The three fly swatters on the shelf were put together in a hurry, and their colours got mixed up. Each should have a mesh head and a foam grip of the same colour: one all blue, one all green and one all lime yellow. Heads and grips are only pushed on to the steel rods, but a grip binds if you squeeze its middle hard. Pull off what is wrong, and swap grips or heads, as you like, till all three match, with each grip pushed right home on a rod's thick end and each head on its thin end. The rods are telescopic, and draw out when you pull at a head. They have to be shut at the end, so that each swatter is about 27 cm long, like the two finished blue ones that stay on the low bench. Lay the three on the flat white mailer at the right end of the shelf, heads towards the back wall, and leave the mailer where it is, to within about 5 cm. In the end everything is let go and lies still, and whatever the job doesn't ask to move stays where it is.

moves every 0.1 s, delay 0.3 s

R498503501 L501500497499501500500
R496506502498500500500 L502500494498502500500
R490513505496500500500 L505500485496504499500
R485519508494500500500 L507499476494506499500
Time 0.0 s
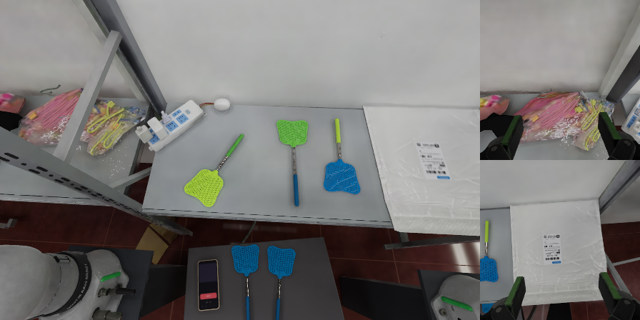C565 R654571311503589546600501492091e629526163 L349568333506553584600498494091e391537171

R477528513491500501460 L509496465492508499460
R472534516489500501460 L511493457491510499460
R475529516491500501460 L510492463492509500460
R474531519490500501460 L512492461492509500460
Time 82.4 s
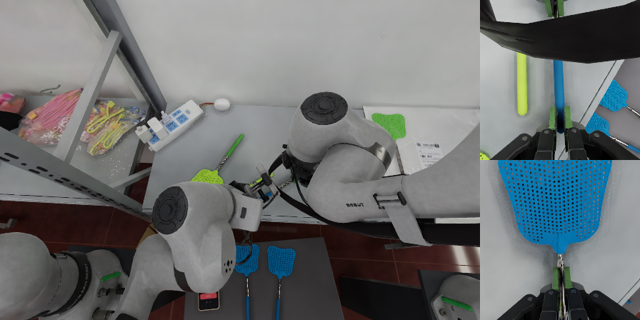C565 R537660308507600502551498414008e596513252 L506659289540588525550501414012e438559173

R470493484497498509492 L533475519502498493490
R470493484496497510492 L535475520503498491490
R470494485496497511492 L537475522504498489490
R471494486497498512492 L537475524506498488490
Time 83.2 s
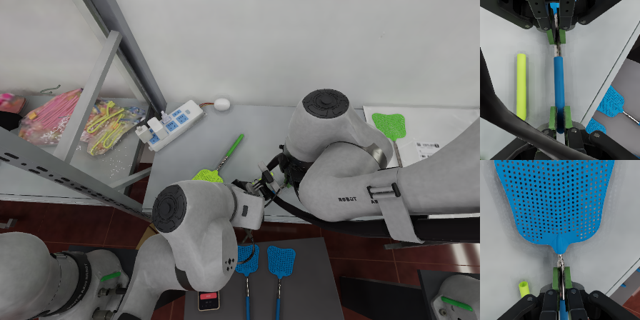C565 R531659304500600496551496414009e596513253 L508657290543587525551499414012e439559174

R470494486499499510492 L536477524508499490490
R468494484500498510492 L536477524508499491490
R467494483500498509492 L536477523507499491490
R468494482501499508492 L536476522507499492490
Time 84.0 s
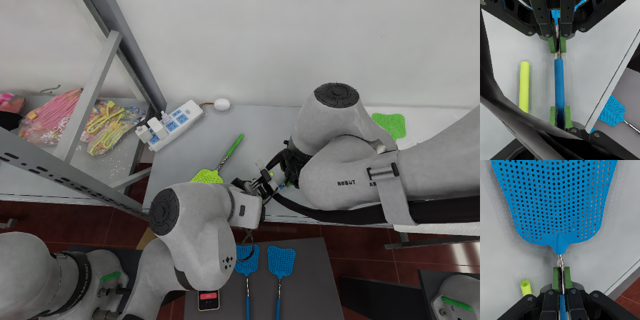C565 R531660304494599491551496414008e598513256 L510657292548583528552499414012e439561173

R468493481501498507492 L536475521506499492490
R468493481501498507492 L536475521506499492490
R470493483501498507492 L533477520506499492490
R472493484501499507492 L531479519506499492490
R478493488501499507492 L525483515506499492490
R484493492501499507492 L519487511506500493490
R490493496501499507492 L513491507506500493490
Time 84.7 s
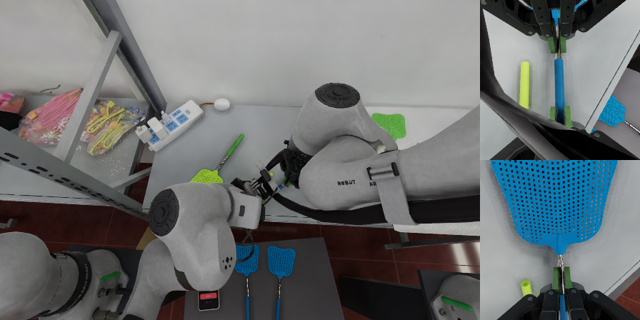C565 R531660305493599491551496414008e598513256 L510657292548583528552499415012e439561173

R496493500502499506492 L507494504506500494490
R499493502502499506492 L505494503505500495490
R502493503502499505492 L503494503504500497490
R502493504503499504492 L504493504504500498490
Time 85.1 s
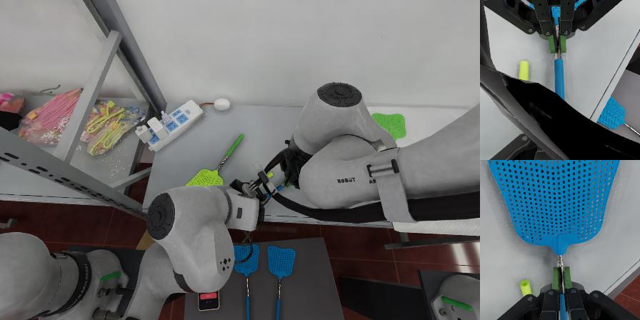C565 R531660304492599490552496414008e598513256 L510658291550581529552498415012e438562172

R503493505503499504492 L505493504503500498490
R504493505503499504492 L505493505503500498515
R504493505503499503492 L506493505502500498515
R504493505503499503492 L506493505502500498515
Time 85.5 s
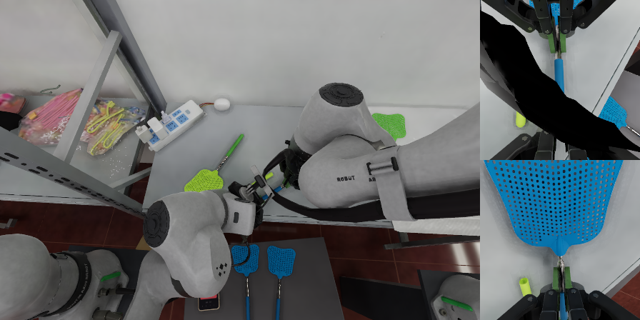C565 R530660304490599489552496415008e599513256 L509658291552580531552499415012e437564171

R504493504503499503492 L506491506502500498506
R503493503503499503492 L506491506502500498500
R503493503503499503492 L506490507502500498500
R503493503503499503492 L506490507502500498500
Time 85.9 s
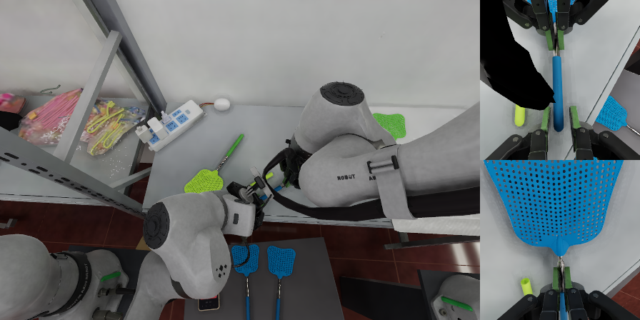C565 R530660304490599489552496415008e599513256 L509659290552580531552499415027e436564171

R503493502503499503492 L506490507502500498500
R504493502503499503492 L506490507502500498500
R504494501 L506490507502500498500
R505495500 L506490506502500498500
R509495503 L505487504
R514494506 L503484501
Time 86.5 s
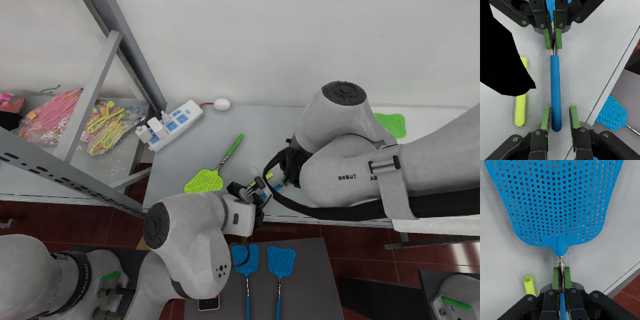C565 R530659305489599491553498415008e599513256 L509659291552580531552499415027e436565170

R527492512 L501478495
R539490516501498501492 L499472491
R538490514501497501492 L497475489
R543490511501495501492 L498482480496499504500
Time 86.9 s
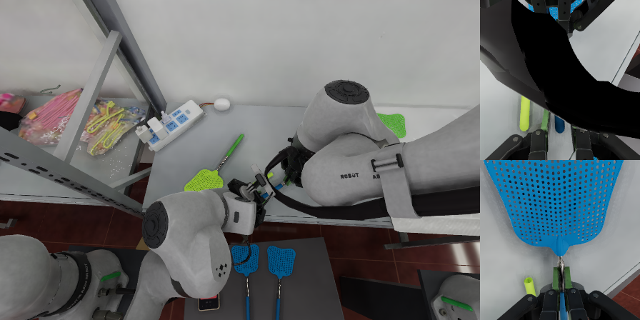C565 R531659306489599491553498415008e600513256 L510655292553578533552500415027e435565170

R546491506501493501492 L499489471495498506500
R551492503501492501492 L501492465494498506500
R541492501501493500492 L501495471494498504500
R542492501502493500492 L503497469494498505500
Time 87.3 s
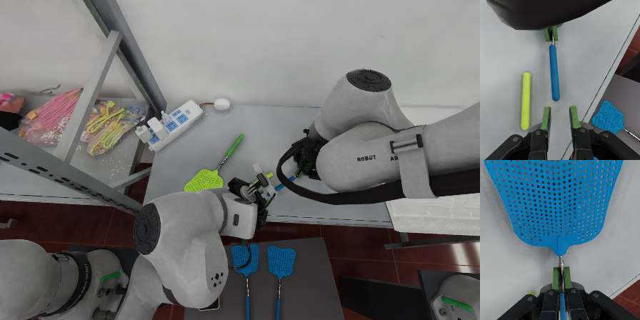C565 R540658311488599491554499416008e604511257 L511649290554577533551502414027e431564168

R544493501502492500492 L503500468494498506500
R550493502502490500492 L506500464494498507500
R543494502502492501492 L507499469494498505500
R545493503502492501492 L508498474495498504500
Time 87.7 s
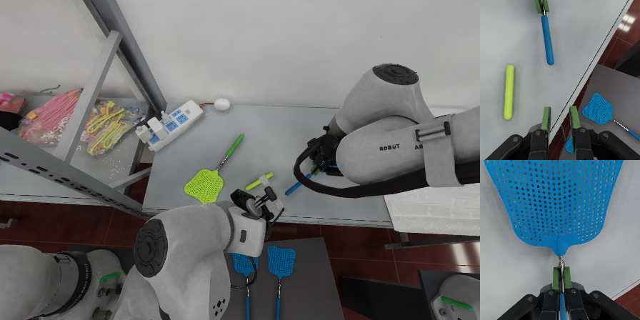C565 R552657313489599491560499420008e609509256 L512647281550581531550501414027e425559167

R545493503502491501492 L506498481496498503500
R549493503502490500492 L506498484496498503500
R541494502502492500492 L506498488497498502500
R543494502502492500492 L505497491497498502500
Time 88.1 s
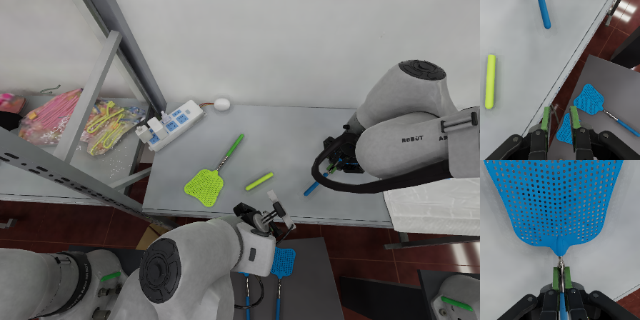C565 R564657314490599490566499425008e613507255 L513648272545585528550501414027e420554167

R545494502502491500492 L504497495
R551494503502490500492 L503497497
R543494502502492500492 L503497498
R545493502502491500492 L503497498
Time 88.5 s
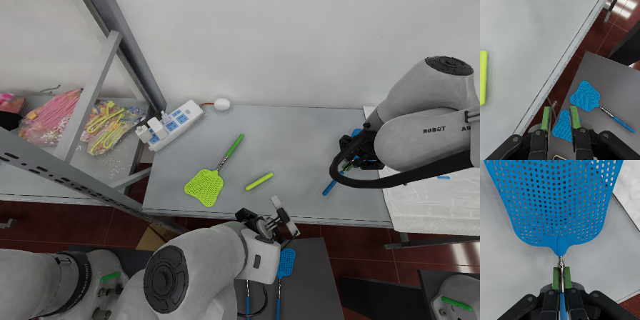C565 R575656315491599490572500430008e617505253 L514648269544586527551501414027e419552167

R545493501502490499492 L503496498
R550493502502489499492 L504497498
R542494501501491499492 L503498498
R543494501501491500492 L502499499
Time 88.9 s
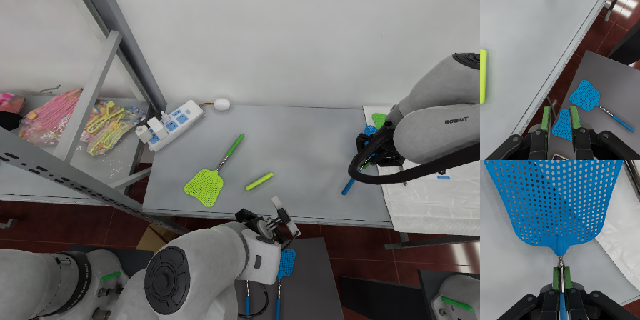C565 R587656317491599490577500436008e621504252 L514648269543586526551501414027e419551167

R544494501501490500492 L502500500
R549493501501489500492 L502499501
R541493500501491500492 L502499501
R543493500501491499492 L502499502
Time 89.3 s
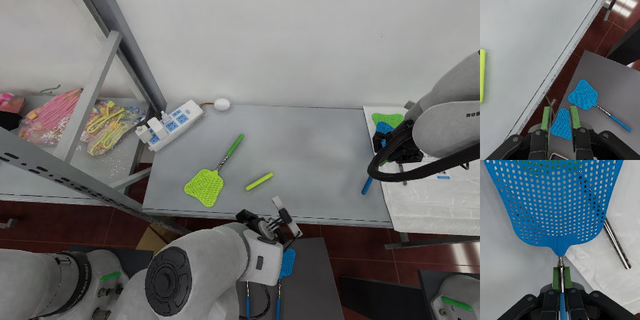C565 R601656319493599491583501444008e625503252 L514648268543587526552500414027e419549168

R543493499500490499492 L502500501
R548493500500489499492 L502500501
R540494499500492500492 L502500501
R542494499500491500492 L502500501
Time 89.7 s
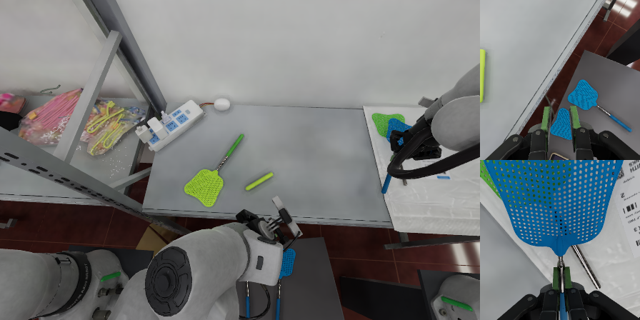C565 R612656321494599492586501450008e628503251 L514648268543587526552500414027e419549168

R543494499500490500492 L502500501
R547494500500489500492 L502500501
R539494500500491500492 L502500502
R540493501500491500492
